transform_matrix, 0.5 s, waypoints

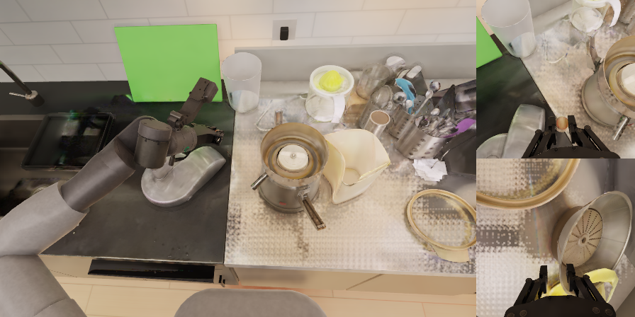R 374 -723 64, 55 -18 -82, 78 -25 58, 25. L 540 127 300, 62 -33 -71, -47 -88 0, 16. Camera 99 3 911, 50 9 -86, 5 -100 -7
right matrix: 0.302 0.779 0.549 0.374 0.953 -0.246 -0.176 -0.723 -0.002 0.577 -0.817 0.064; gripper: 0.025
left matrix: 0.624 -0.470 0.624 0.540 -0.331 -0.883 -0.333 0.127 0.708 0.001 -0.706 0.300; gripper: 0.016

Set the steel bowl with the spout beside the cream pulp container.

right matrix: 0.100 0.823 0.558 0.369 0.995 -0.069 -0.078 -0.660 -0.025 0.563 -0.826 0.141; gripper: 0.026
left matrix: 0.624 -0.470 0.625 0.539 -0.331 -0.883 -0.333 0.126 0.708 0.001 -0.706 0.300; gripper: 0.000
